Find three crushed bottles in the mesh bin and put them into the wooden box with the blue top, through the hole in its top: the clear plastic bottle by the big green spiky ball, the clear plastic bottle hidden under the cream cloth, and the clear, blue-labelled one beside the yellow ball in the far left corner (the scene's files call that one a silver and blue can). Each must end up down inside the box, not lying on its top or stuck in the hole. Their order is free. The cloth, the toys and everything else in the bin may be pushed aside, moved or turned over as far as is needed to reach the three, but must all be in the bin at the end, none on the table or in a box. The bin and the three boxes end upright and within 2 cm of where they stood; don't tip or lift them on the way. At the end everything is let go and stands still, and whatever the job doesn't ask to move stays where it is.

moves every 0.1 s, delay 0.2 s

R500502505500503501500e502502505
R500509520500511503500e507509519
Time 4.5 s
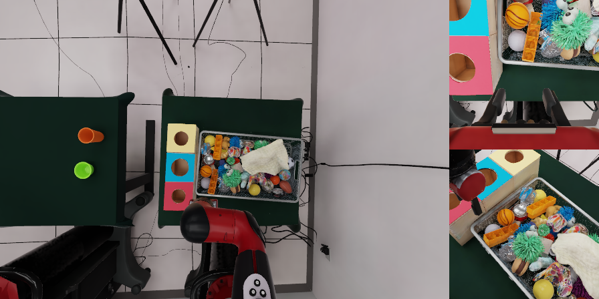C588 R491697200502600495400502499045e486544155

R501518539500522505500e514519538
R504528554499531507500e522529553
R509537563498536509500e528538561
R514544565497539510500e532545563
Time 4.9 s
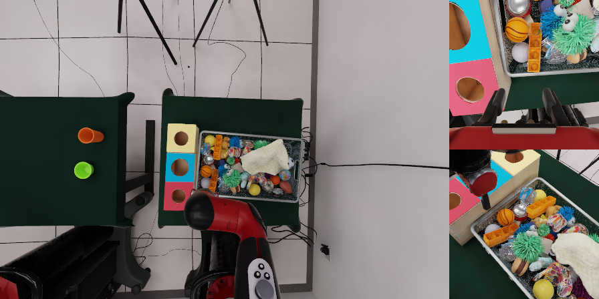C588 R490701211495600495402497522045e489548163

R519548560496539509500e534548558
R520546551496535508500e532547549
R519539539496527507500e527540537
R514527523497517504500e519527523
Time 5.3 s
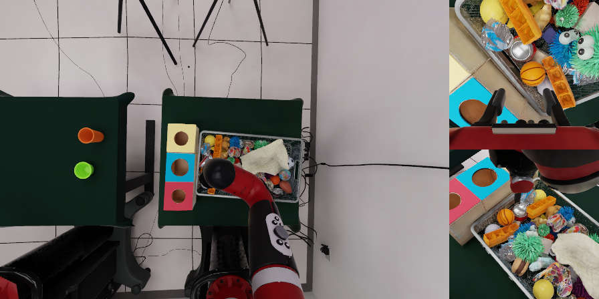C588 R494716236481598498429487569045e498563184

R508514509499507502500e510513511
R503504503
R502501500
R502501499
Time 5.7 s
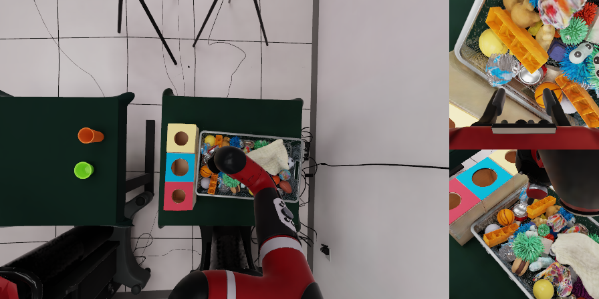C588 R497724244476597500445486582045e504573193

R502501499
R502501499
hold
hold
hold
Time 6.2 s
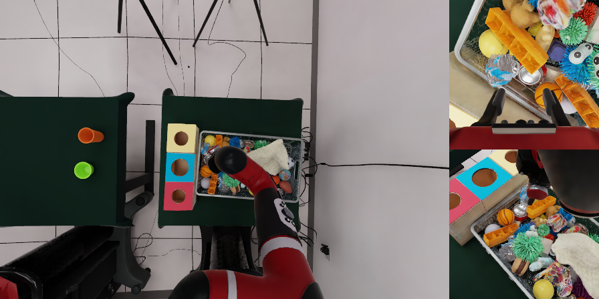C588 R498725244476597500445486582045e504573193

hold
R497502505497501499500
R494504509495502498500
R490506514495501497500
R487507512494500498500
R490505509496499498500
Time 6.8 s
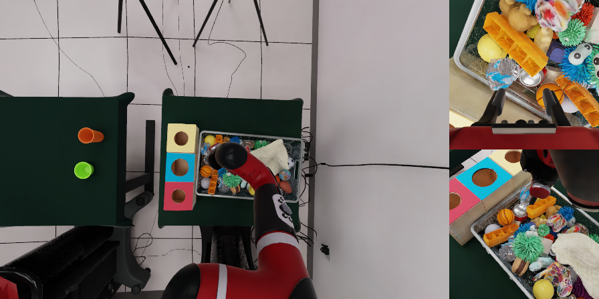C588 R498725246476597496448491585045e501576195

R491505510496499498500
R490505510495500498500
R489507514495500497500
R488507512494500497500
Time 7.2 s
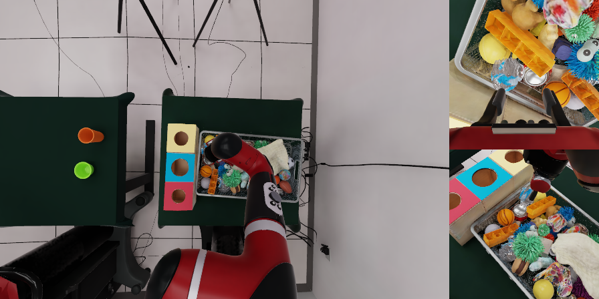C588 R495727250478597489450498587045e493583197

R490505509496500498500
R491506509496500498500
R491507509495501498500
R490509513495500498500
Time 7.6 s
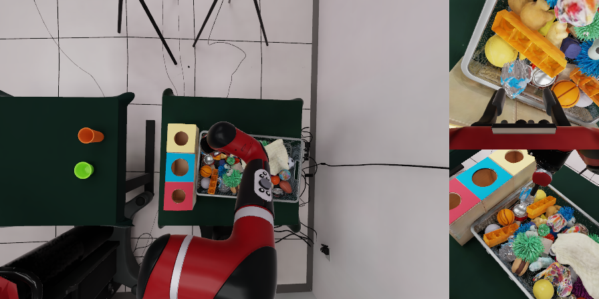C588 R493729254480596483452506588045e487591200

R489509511494500498500
R492506508497499498500
R494509503
R495512498499499499500
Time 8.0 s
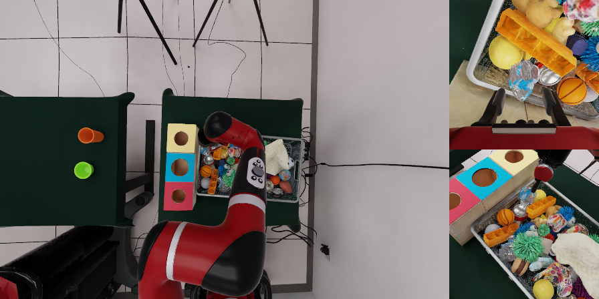C588 R490732258481595476455514588045e483599203

R495515498
R495516497
R495515496
R495510497
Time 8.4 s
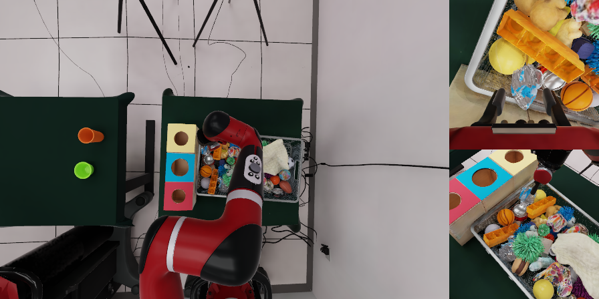C588 R490736258482595475455515588045e483604204

R496511496
R496513496
R496510496
R497508496
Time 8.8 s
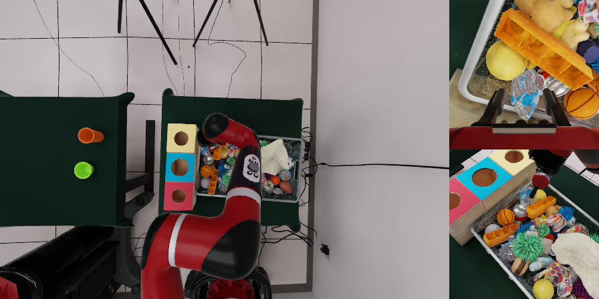C588 R489741257482595475455515588045e483606204

R498508497
R497506498499500500494
R498503498499500500494
R499500501500499500488
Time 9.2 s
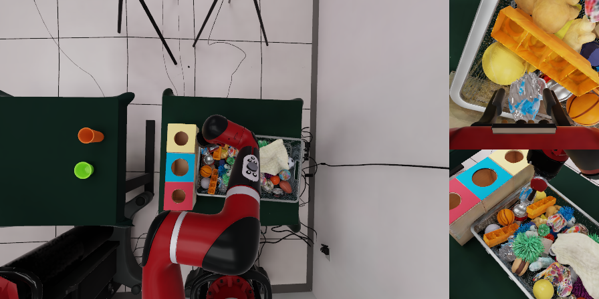C588 R489744256482595475455515588044e483608205

R499499501500499500488
R499499501500500500488
R499500500500500500488
R499500499500500500488
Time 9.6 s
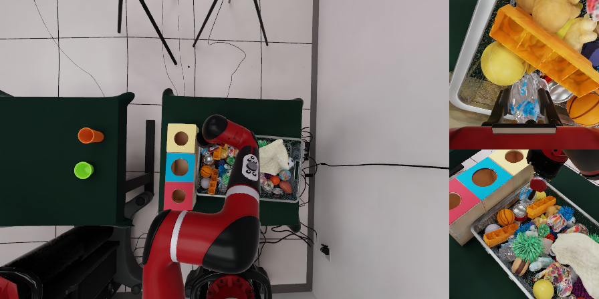C588 R488745256482595474455515588031e483609205

R499500499500500500488
R499500499500499500488
R498499499500499500488
R497499500500500500488
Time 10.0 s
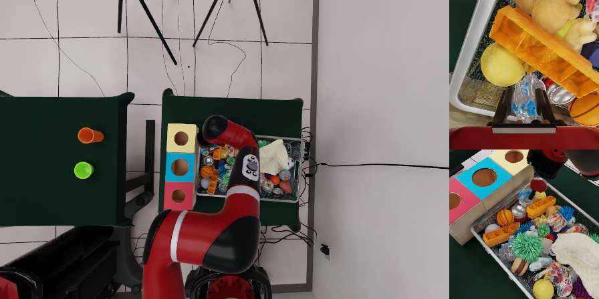C588 R489745256482595474455515588025e483609205

R497499500500500500488
R497499500500500500494
R497499500500500500494
R497499500500500500494
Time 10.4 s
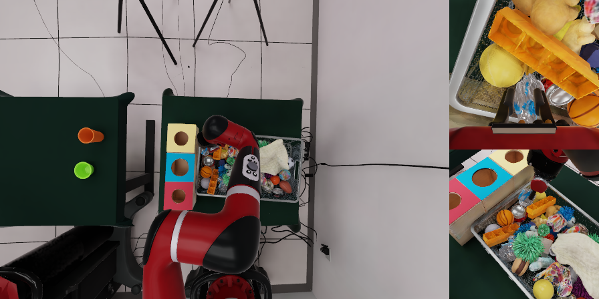C588 R489745256483595474454515588022e483609205

R497499500500500500504
R498493501
R499487501
R500483501
R500484501
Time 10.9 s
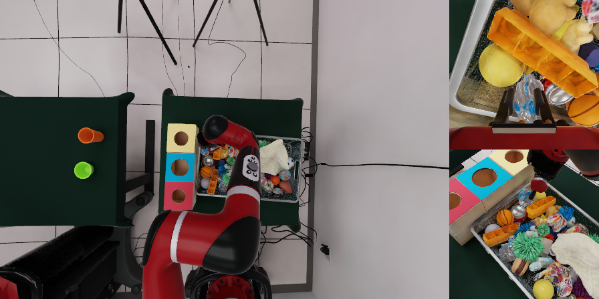C588 R489744256483595474455516588022e483608205

R500484501501498500500
R501484500502497499504
R501483500503496498500
R502483499503496497500
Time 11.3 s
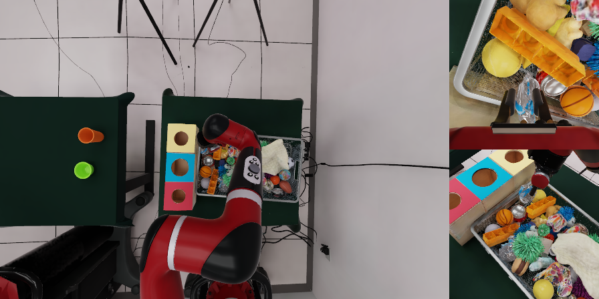C588 R490738256483595475454515587019e482603204

R501486500502497498504
R501486500504495497500
R501486499506493496500
R499483497506492496500
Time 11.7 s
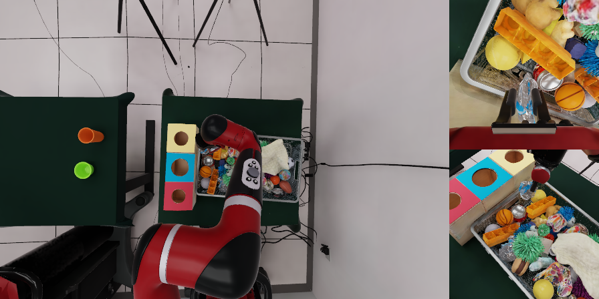C588 R490733256486596478450513586018e480597201

R498483498506493496500
R499483498506493496500
R499483498506492496500
R499483498506492495500
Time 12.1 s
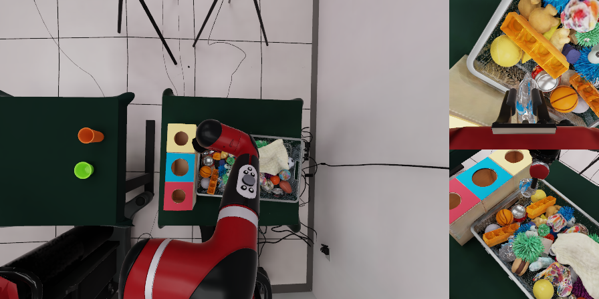C588 R490727255493599485443508582017e477590197

R499485498506493496500
R498485498506492496500
R499484497506492496500
R499482498507492496500
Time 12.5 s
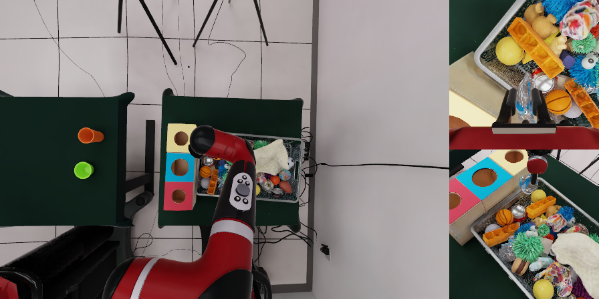C588 R491722255499600493435505576017e474583191

R499484498506493496500
R499484498505493496500
R499484498506492496500
R499483498507492495500
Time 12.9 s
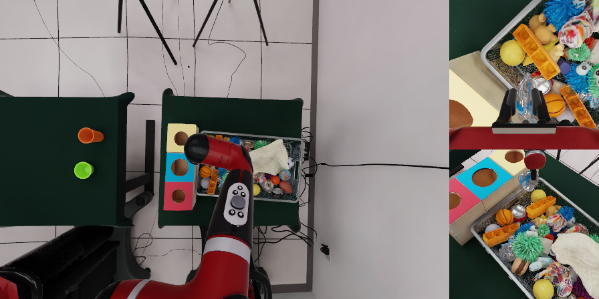C588 R491716254505600502428502570017e471576186

R499485498506493496500
R498485498505492496500
R499484498506492496500
R499483498507492496500
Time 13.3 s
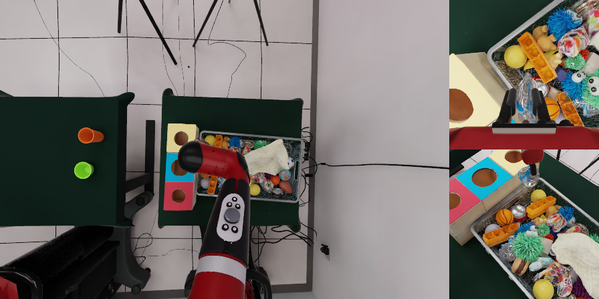C588 R491711254509599511422500562017e469571180

R499485497506493496500
R499491498503496498500
R499496499
hold
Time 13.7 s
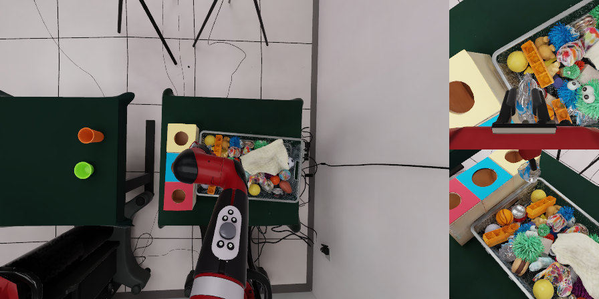C588 R491705253512597520416500555017e467566175

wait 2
R480497491e484498489
R438492467e455493463
R404488444e433489438
R410489445500496499500e441490440
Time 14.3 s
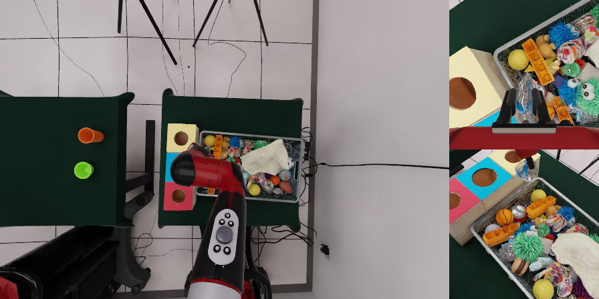C588 R486704251513597520417499556017e464564171

R450494469500496499500e469495465
R484497490
hold
hold
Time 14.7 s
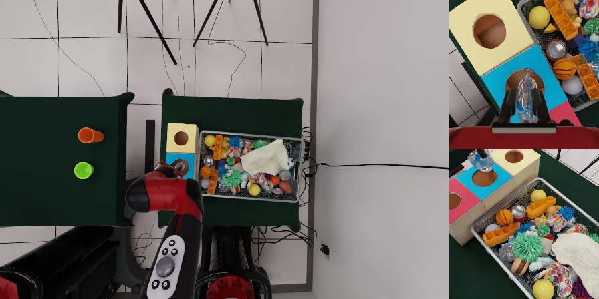C588 R461701235513597521416500554017e447561155

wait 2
R499506500496500502500
R499512501492500505504
R502514505493501505500
R506514505491502507500
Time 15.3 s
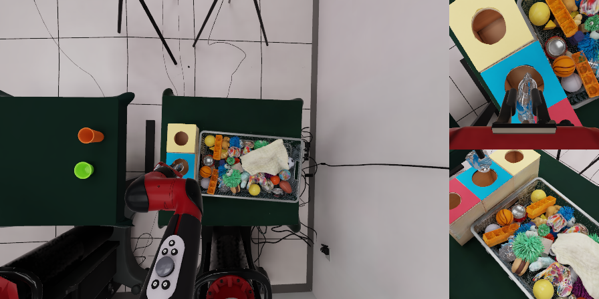C588 R460702234511598517415500553017e448562156

R504515503487501509500
R505516505487502509500
R506517506488503508500
R505517504492502506500
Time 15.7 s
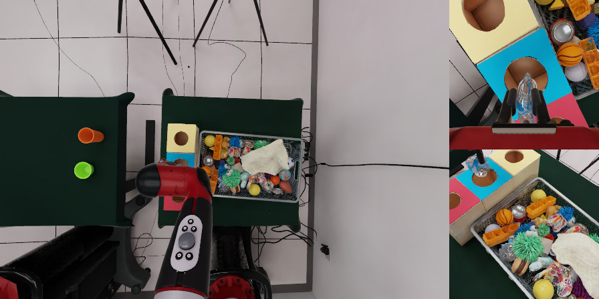C588 R459707234501600502415500552017e456565166

R505517504495502504500
R505517502499501501500
R504517503502501498500
R503517500505501497500
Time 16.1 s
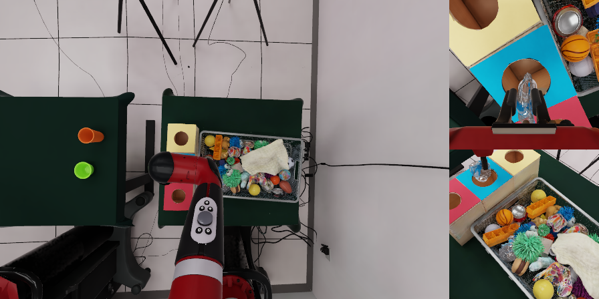C588 R460713234495600492416500554017e462569175

R502517498506500496500
R501517495507499494500
R501517496508499493500
R499517494509499493500
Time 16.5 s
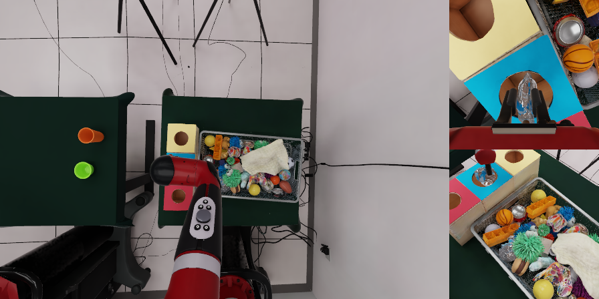C588 R461719236499600501416499555017e460571176

R498517495510499492500
R497517493507499494500
R495517492504498496500
R498517493
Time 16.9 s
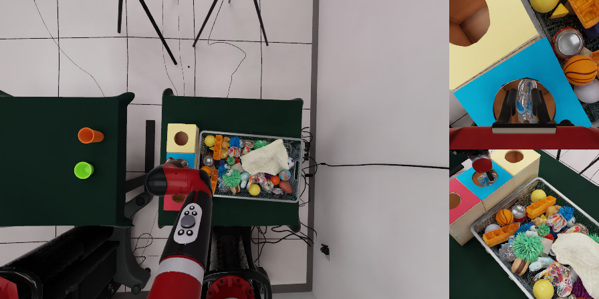C588 R462725236508599515416499555017e452574173

R498517493
R499517495495500502500
R498518496491500505500
R502517502490501507500
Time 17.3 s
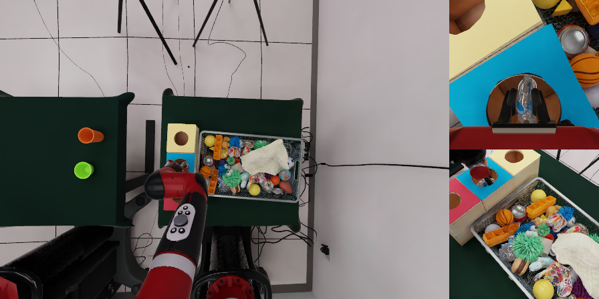C588 R460731233510598516416500554017e449578174

R505517504489502508500
R505511504493502505514
R506505505498502502514
R503501503500501501510
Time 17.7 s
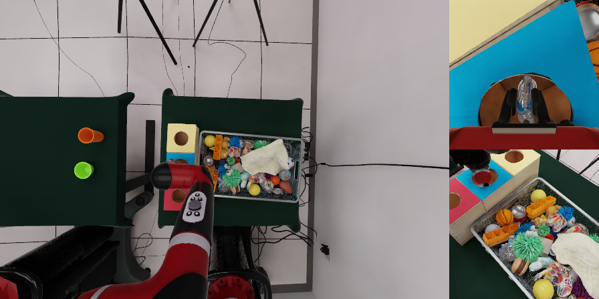C588 R459737232502600502415501553018e456581181

R502501502
R502501502
R503500502
R502500502
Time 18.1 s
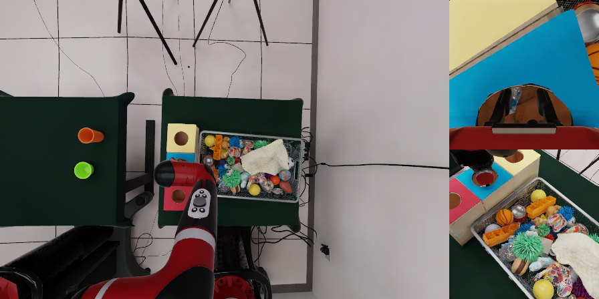C588 R460737233501600501415500553030e459582183

R502500502
R502500502
R502494501
R502488501
R502484501
R502484502
R501484501
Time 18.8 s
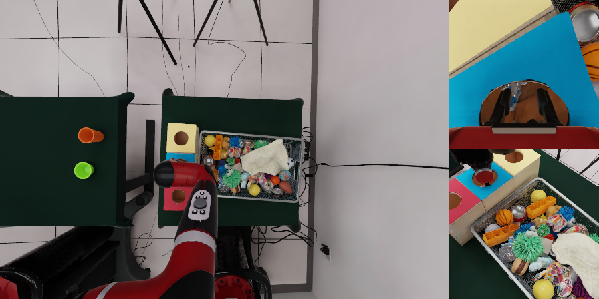C588 R460735233501600501416500553030e459580182

R500484500
R499487500
R499487500
R499486499
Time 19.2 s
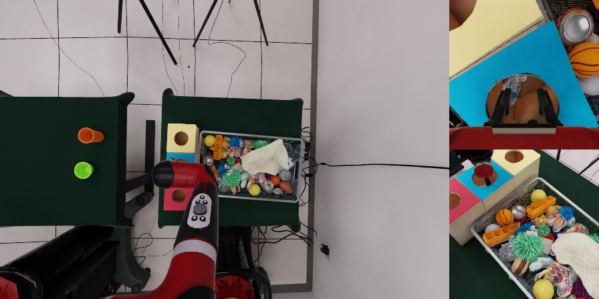C588 R460729233501600501416500554030e459576180

R499484499
R499484500
R499484500
R499484500
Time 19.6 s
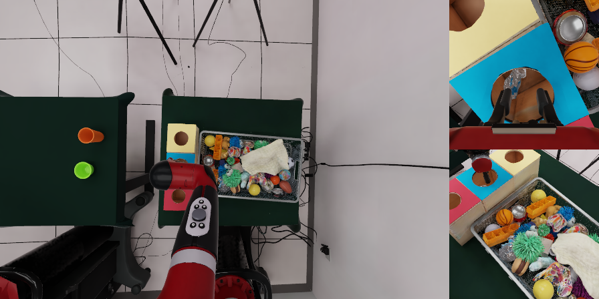C588 R460723233501600501416500554030e459573177

R498487499
R502488500499496495515
R506488500497492491515
R503489503498491491509
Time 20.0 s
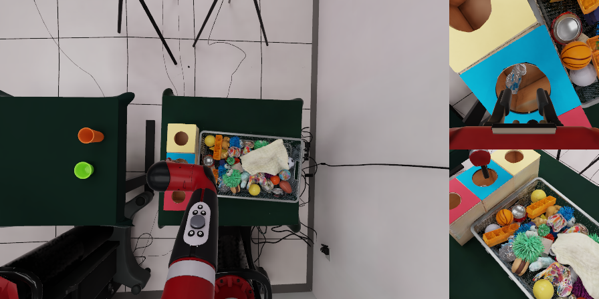C588 R461718233502600501416501553033e458570173

R503490502498491491500
R505489501497490489500
R504490502498491490500
R503490503498491491500
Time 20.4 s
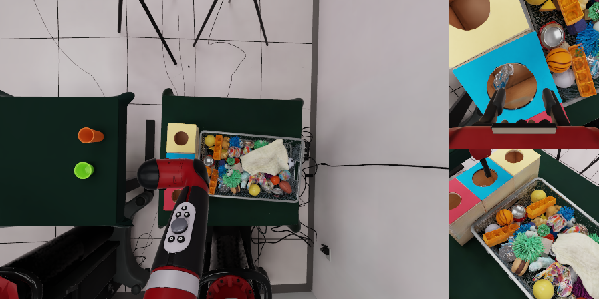C588 R464713233514599497411514544044e450571169

R506490501497490490500
R505491502498491491500
R503490502498491491500
R505489501497490489500
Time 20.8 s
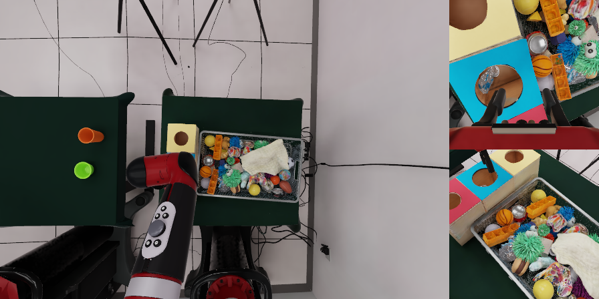C588 R467709233527596496409527532044e443574165

R504490502497491491500
R500496502499495495500
hold
hold
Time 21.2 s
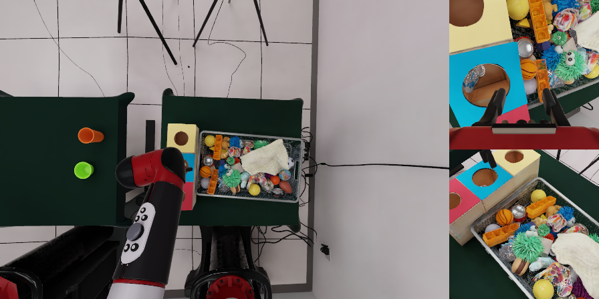C588 R469705233539592496410539521044e438576162

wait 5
R513506503500499498500e504503507
R546522511499497494500e514513525
R587541518498494490500e530525548
R618555518496492488500e545534563
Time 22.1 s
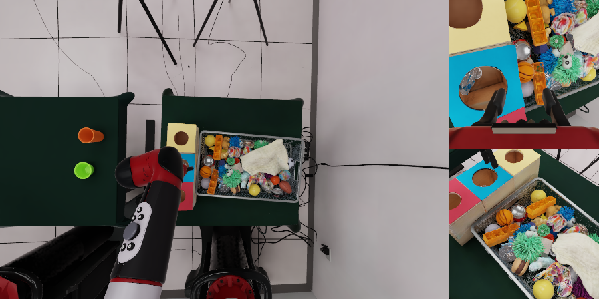C588 R472706235542591498411542518044e439578165

R625558510494492488500e554537564
R609551502494494491500e553534555
R573536498495496495500e539524536
R535517498e521511517
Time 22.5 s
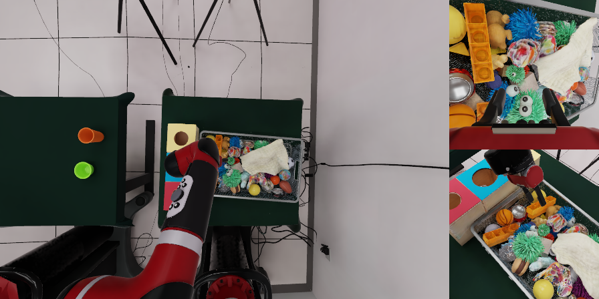C588 R512725241557582501418557503044e451588182

R510505500
R502501501
hold
hold
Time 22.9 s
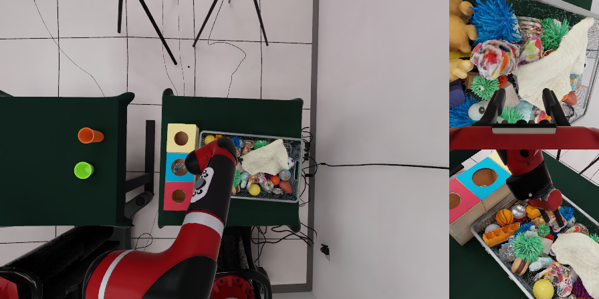C588 R525731241559581500419559499044e459594190

hold
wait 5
R502505500
R504511500
R506515498
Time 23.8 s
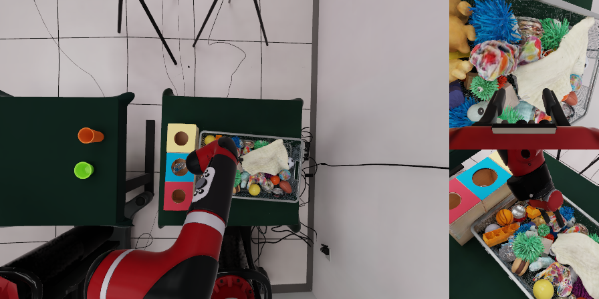C588 R525732241559581500419559500044e460594191

R505513497
R506513498
R506514499
R507515498
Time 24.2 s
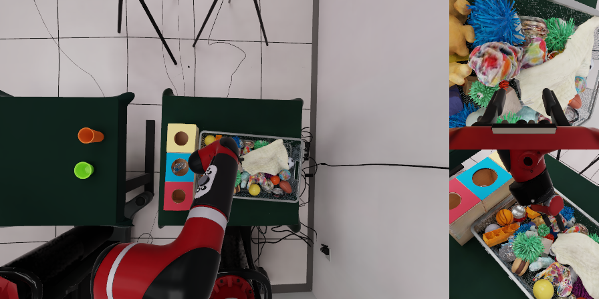C588 R527736241559581500419559500044e461597193

R506512498
R510509498500501496500
R513508499500501493500
R510506498499499494500
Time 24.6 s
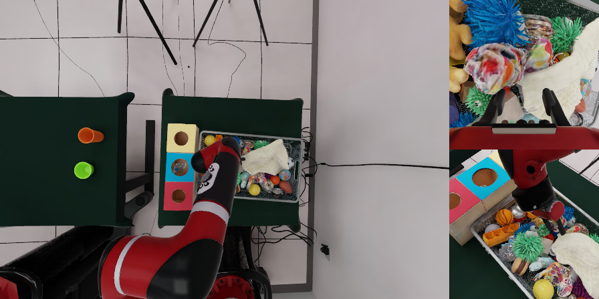C588 R529741241559581500419559501044e461601195

R507503499499498492500
R511499500500499489500
R506501500499498492500
R500500499499498497492
